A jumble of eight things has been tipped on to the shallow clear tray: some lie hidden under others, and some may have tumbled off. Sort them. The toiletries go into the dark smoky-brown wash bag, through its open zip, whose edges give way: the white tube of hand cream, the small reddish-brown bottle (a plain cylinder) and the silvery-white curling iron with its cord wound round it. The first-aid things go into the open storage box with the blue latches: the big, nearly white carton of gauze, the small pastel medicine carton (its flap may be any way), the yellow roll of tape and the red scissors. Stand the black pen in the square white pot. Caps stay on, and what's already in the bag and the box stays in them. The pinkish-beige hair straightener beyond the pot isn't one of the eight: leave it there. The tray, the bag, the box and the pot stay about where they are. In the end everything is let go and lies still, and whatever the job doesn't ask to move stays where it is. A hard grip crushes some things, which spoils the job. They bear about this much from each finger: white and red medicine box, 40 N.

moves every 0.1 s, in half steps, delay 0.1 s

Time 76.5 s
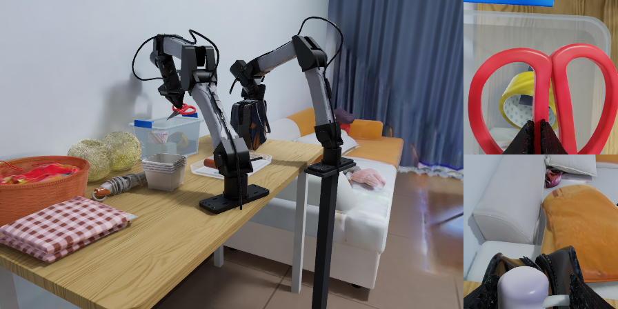C515 R531537637529547583594503465044 L450539566517590541590502456007

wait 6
R498498502500500500514 L493510507502500502494
R498498502500500500507 L485522512507500505494
R500500500498500500506 L483544512504500504494
R502504498498500498500 L479550512509500505494
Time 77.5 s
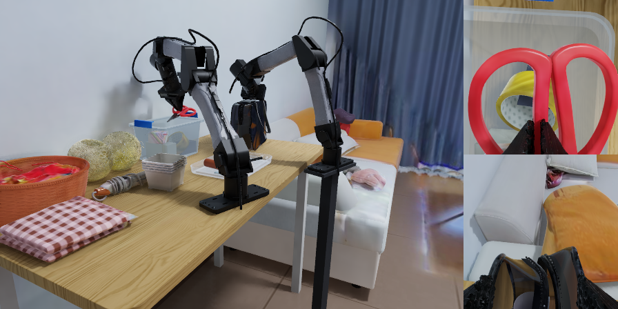C515 R530536637529546584594504465052 L450544566519590538590499457007

R507494495495500494500 L478528517515500510494
R511480493493500493500 L480524514516500514494
R515456490491500491500 L483532510510502513495
R520440486489500489500 L487532508507502511495
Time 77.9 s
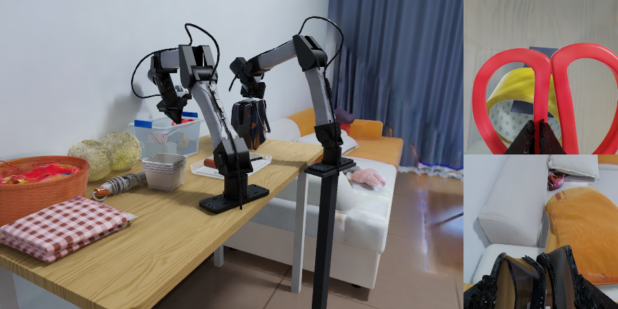C515 R530533637528546584594506465051 L449556567521590538590497457006

R524450463478496486500 L487512506510502513495
R525468441470492483500 L487506506508502513495
R522498393453482477500 L488496503507502511495
R516520355441472475500 L490494499505502511495
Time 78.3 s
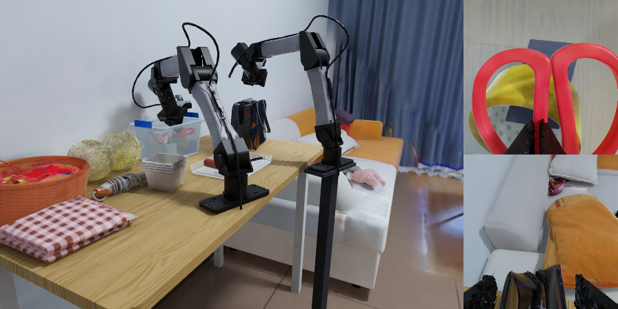C515 R531519634527548584594505467051 L449563567522590538590496457006

R510542326429460474500 L492492497505502511495
R513554315423452475500 L491492495503502510495
R513566313421444475500 L491492495503502510495
R513578313419436475500 L491492495501502510495
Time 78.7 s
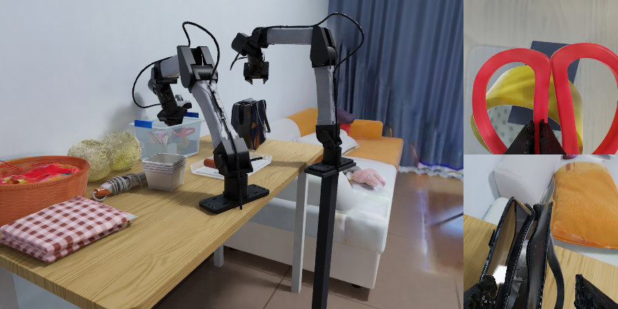C515 R528517610512566574599495488051 L448563567521589539590497457006

R511592314421428475500 L491492495501502510495
R509600316423422477500 L491492495501502510495
R506600320429416482500 L491492495501502510495
R502596325436412489500 L493492495501500508495
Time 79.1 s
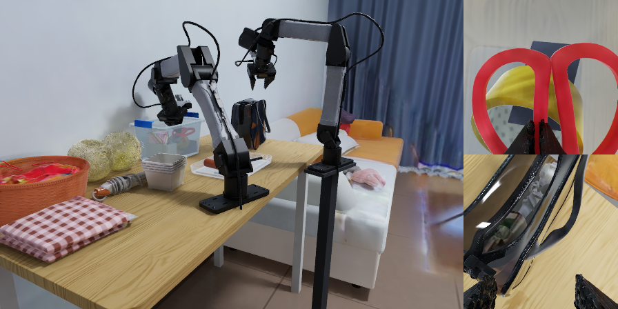C515 R527523584491585552597495524051 L448563567521589540590498457006

R498594327443410498500 L493492495501500508495
R490592328449410508500 L496494496
R481592331454410517500 L496494498
R475590334459412525500 L498494500
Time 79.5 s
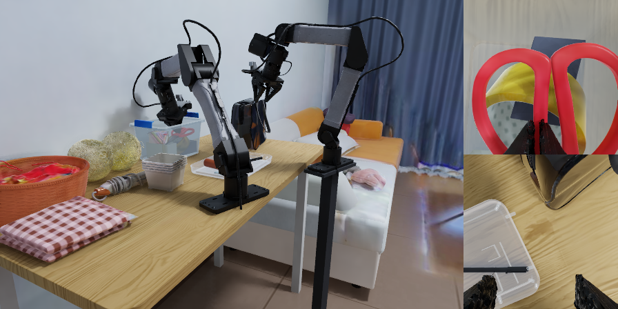C515 R528533559472593524578508562051 L448563567519590540590501456006

R471592338465418530500 L498494500
R468594341470422536500 L498494500
R470594359476434535500 L498494502
R472590374480444533500 L500494502
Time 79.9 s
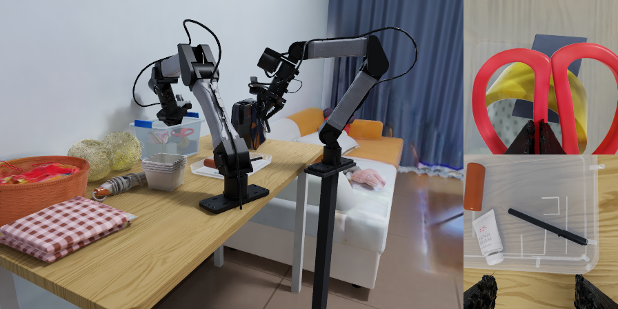C515 R527547536454589496545527585051 L447563566518590540590501457006

R475582402485458524500 L500494502
R479574422488466517500 L500494502
R490564447489478509500 L500496502
R500558464490484501500 L500494502
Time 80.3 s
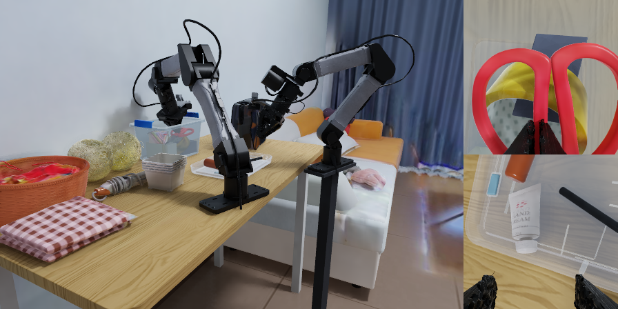C515 R525559521446582482523535591051 L447563566517590539590502457006

R505542475492490497500 L500494502
R506530481493492495500 L500496502
R508528485493494493500 L500496502
R513530486493494491500 L500496502
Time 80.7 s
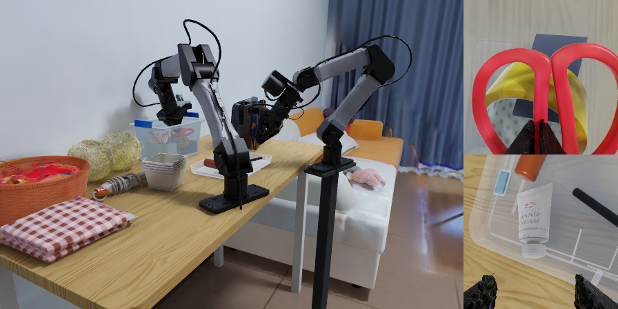C515 R523561519444580479518537591051 L447563566517590540590502457006

R515532488493494491500 L500496502
R515532488495494489500 L500496502
R515530490495496491500 L502496502
R509520493497496492500 L502496502
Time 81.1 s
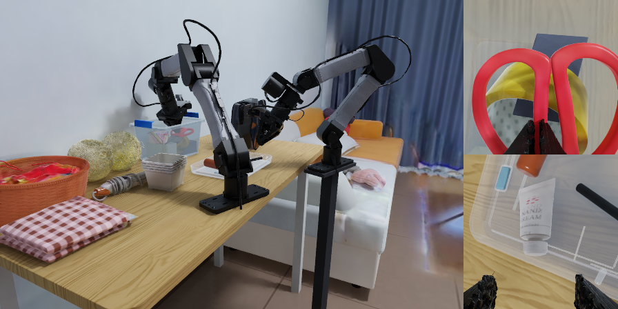C515 R524562518445580477518538591051 L447563566517590540590502457006

R507514495497498494500 L502496502
R502506498
hold
hold
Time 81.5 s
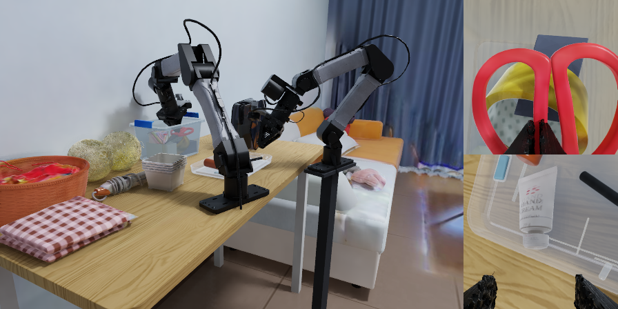C515 R525564517447581475517539590051 L447562566517590540590502457006

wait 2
R487508495496498496493
R477516489491496493493
R460532482491496493500
R447536480492496497500
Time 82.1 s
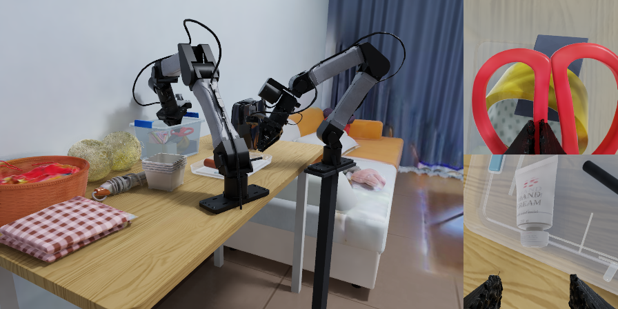C515 R524569516452584473518540590044 L447562566517590540590502457006

R446530482494500503500
R450526484497500506500
R460516482497500508500
R468518484497500506500
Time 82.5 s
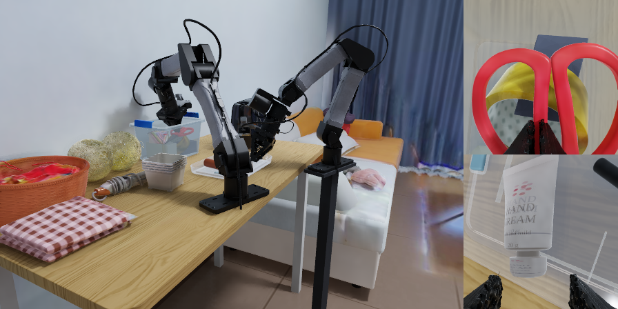C515 R518577514456585471518541589044 L447562566517590540590502457006

R480520486
R491522489498502500500
R495514493
R495504494
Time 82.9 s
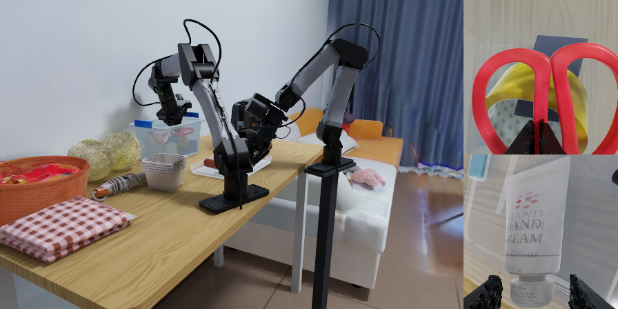C515 R516580513455584470518542589044 L447562567517590540590502457006

R496500496
hold
hold
hold
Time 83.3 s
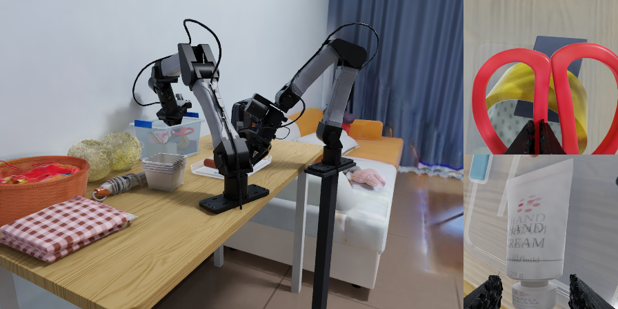C515 R516580512455584469518542589044 L447562567517590540590502457006

hold
hold
R500502502502500498460
R500500502502500500460
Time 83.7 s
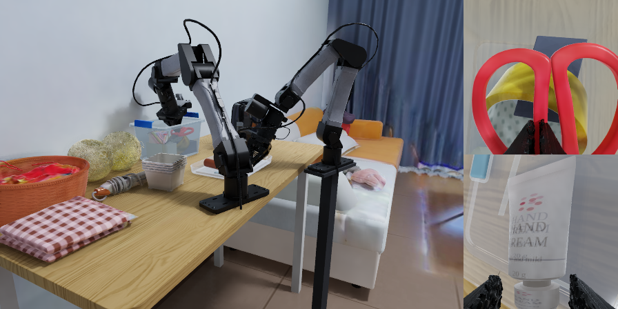C515 R516580512455584469518542589035 L447562567517590540590502457006

R500500502502500500474
R498500504502500500474
R500500502502500500474
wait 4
R508488503501500494490 L500502500498500500514
R517480504501500490490 L500502500498500500513
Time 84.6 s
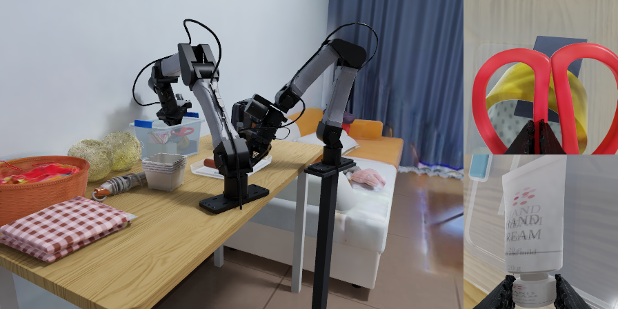C515 R516580512456584469519542589027 L447562567517590540590502457006

R519450510500504486490 L502502498498500498510
R520422514500508484490 L502502496
R518380534496524482490 L507488489494500497500
R522358554492538481490 L512474484491500495500
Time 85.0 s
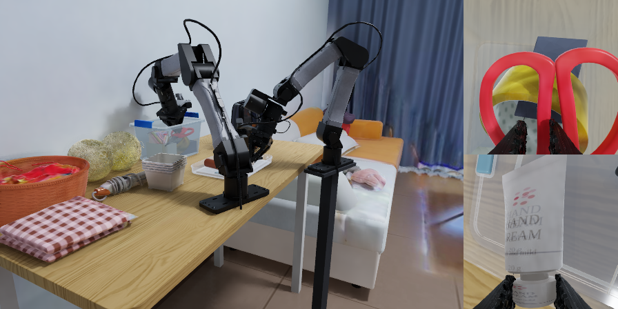C515 R517571512461587470523541588027 L447562567517590541590502457017

R528354583489554477490 L516444484493500495500
R537362598487560473490 L520428478491500493500
R541376612485566472490 L526424477495504494500
R544386618483570472490 L530428476497506494500
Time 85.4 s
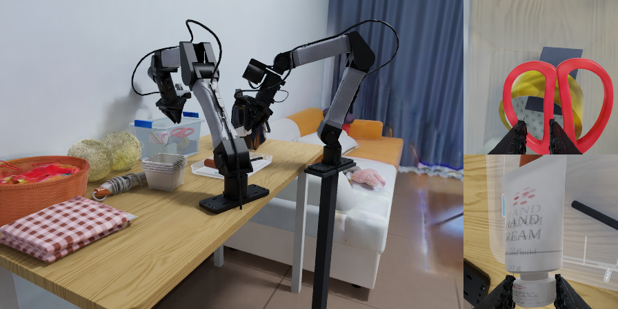C515 R515549525457587477545543578026 L447550567516589543590505457017

R544400624481576474490 L555458451499516490500
R541414626479578472490 L575468431505524489500
R541428632477580476490 L601492400511534487500
R538430637478580480490 L610508391517540486500
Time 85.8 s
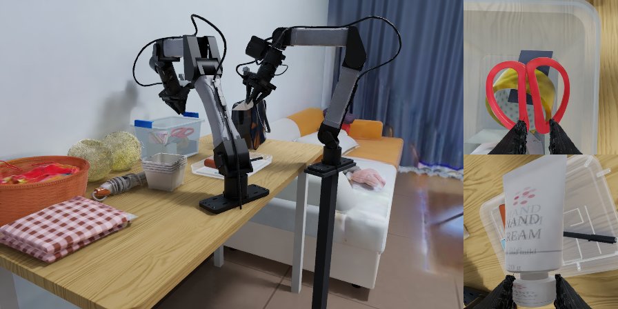C515 R517529551456589490578543546026 L457542557524588542586500450017

R538440641478578486490 L611534397524544485500
R534444643479578490490 L600554406529544487500
R533456647481574494490 L595572413528540485500
R531464649481572496490 L593578419529538487500
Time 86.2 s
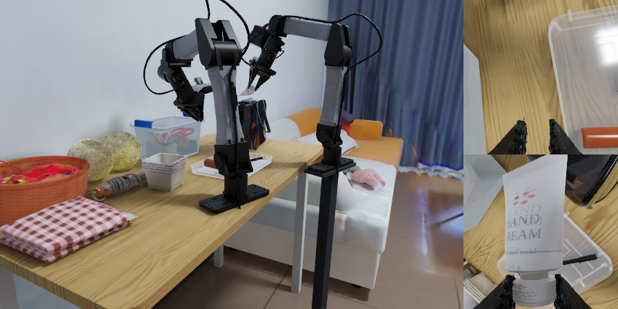C515 R520520574457590500590543512026 L474548540539582542576496436017

R528480642484562498490 L587576432529532489500
R523492634488554501490 L580574443527528489500
R520510608490540501490 L566566460521520492500
R518518589492532501490 L555560474515516492500
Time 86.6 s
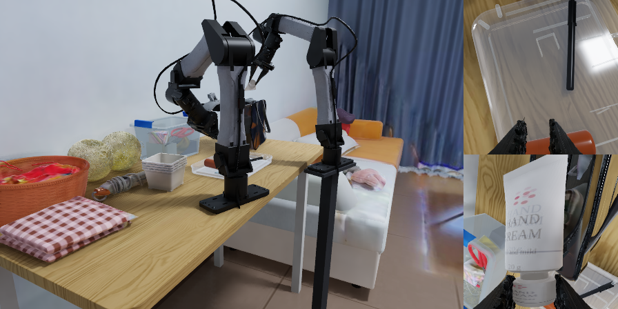C515 R522517601458590510587543479026 L490561525552574543565498424017

R515520557494522501490 L544546483509512495500
R512518537496516500490 L537536488506508495500
R509508523500510502490 L527522493504506496500
R508506519500508502490 L519516494502504496500
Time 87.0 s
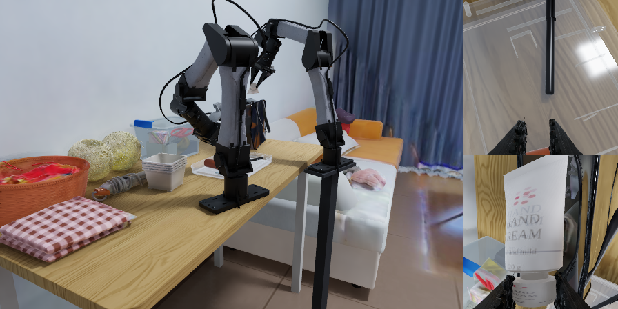C515 R523520606459591510586542471026 L494566523554572543563499422017

R508506515500506500490 L513510494
R510506513498506500490 L515512492499504494500
R510506513 L517512490497504494500
R510506513 L517512490497504494500
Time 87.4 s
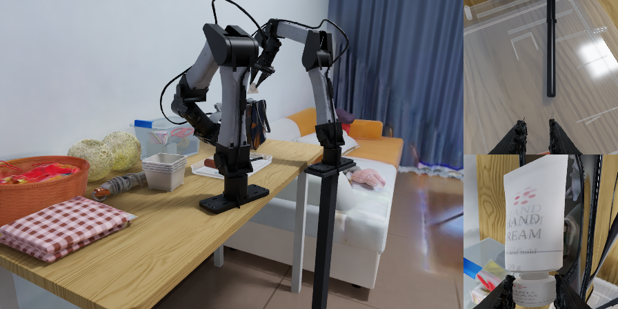C515 R523520607459590511586543471026 L494567524554571544563501422017

R507506511 L513512490
R503506508 L509508493
R498504504 L506506495
L504504498
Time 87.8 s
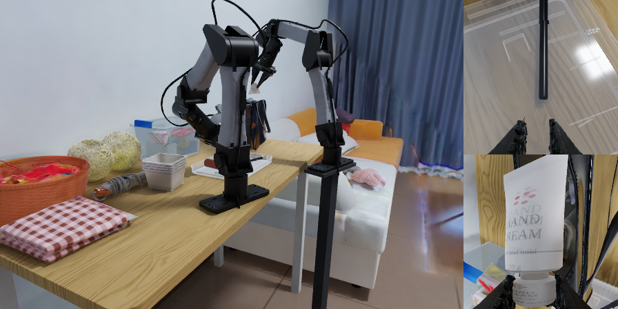C515 R524521609459591511585542468026 L496567523556571543562499421017

L502504498
hold
hold
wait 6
R505506507502500496490 L504512514502496500520
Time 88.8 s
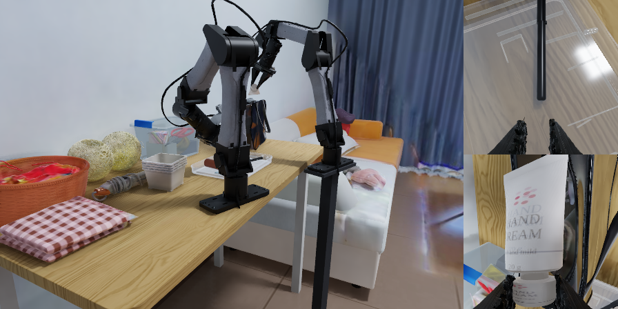C515 R524521609459591511585542468026 L496568523556571543561499421017

R508516517499500492490 L507520529504494502520
R504538520496502482490 L525534543504492502511
R502560518493502475490 L534542554504492502500
R499574506490500469490 L538546552502492502500
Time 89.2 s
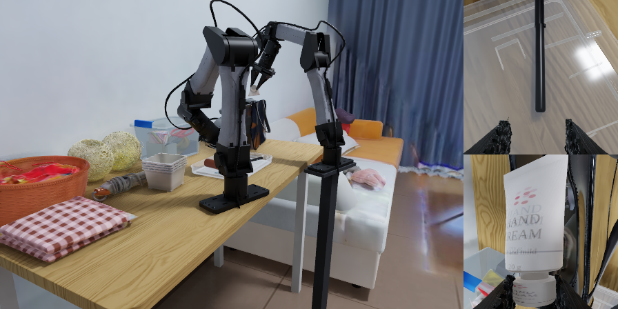C515 R524526613463592511586538466026 L502573526558570542560499420037

R496576498490500469490 L532544551502492504500
R487574491491498471490 L517538542503490506500
R483574490491498471490 L504534534503490506500
R485578494491498471490 L495530523501490506500
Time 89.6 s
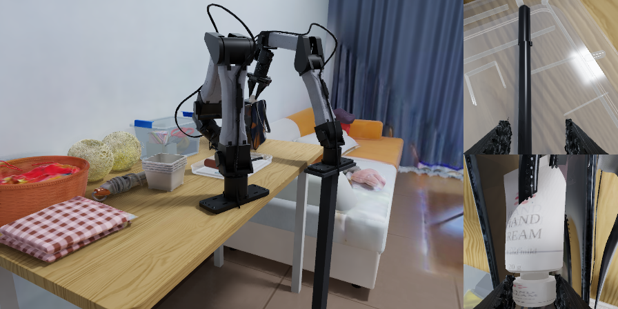C515 R522535614473596507590527465026 L509579529560569541558497419037

R487582495490498469490 L492526517499492506500
R495574493491498471490 L489518513499492506500
R501564490493498475490 L489512511499494506500
R507542487496498478490 L489508509499494506500
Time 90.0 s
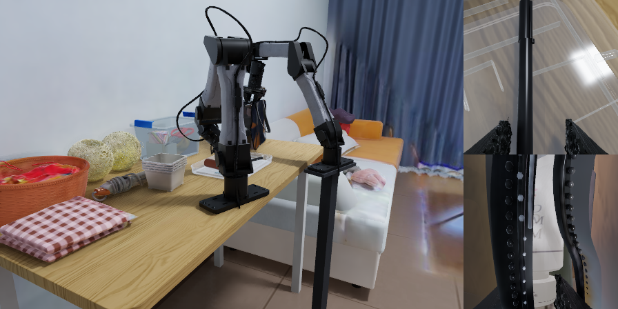C515 R520549614487599501593513464026 L509582530560569541559497419037

R511530487496498480490 L489506507499494506500
R510530483494498481490 L489506507499494506500
R508532481492498481490 L489506507499494506500
R508524479492498485490 L491506505499494506500
